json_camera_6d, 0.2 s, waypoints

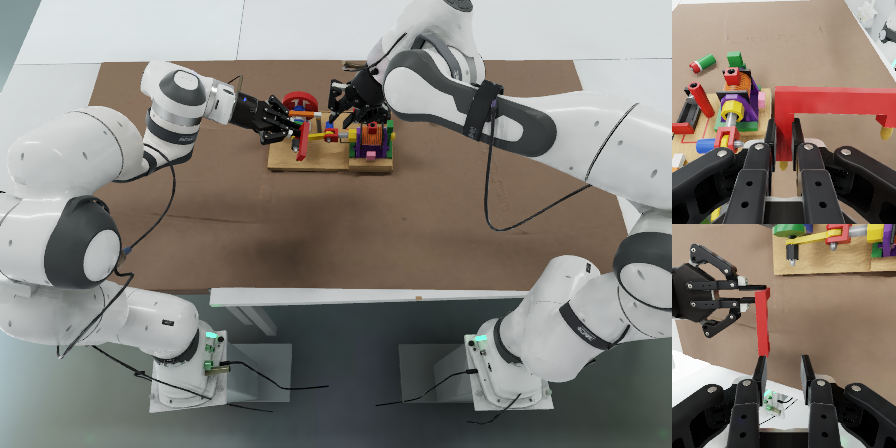R 8 -223 894, -50 33 80, 87 26 43, 32. L -93 -227 1011, 88 24 41, -6 91 -41, 14. Camera 1049, -2 -42 -91
{"right": {"position": [0.008, -0.223, 0.894], "rotation": [0.067, -0.908, 0.414, 0.865, 0.260, 0.429], "gripper": 0.032}, "left": {"position": [-0.093, -0.227, 1.011], "rotation": [0.475, -0.336, -0.813, -0.061, 0.910, -0.411], "gripper": 0.014}}

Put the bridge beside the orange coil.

{"right": {"position": [-0.031, -0.225, 0.914], "rotation": [0.068, -0.905, 0.419, 0.872, 0.258, 0.417], "gripper": 0.032}, "left": {"position": [-0.092, -0.227, 1.011], "rotation": [0.476, -0.336, -0.813, -0.068, 0.907, -0.415], "gripper": 0.000}}
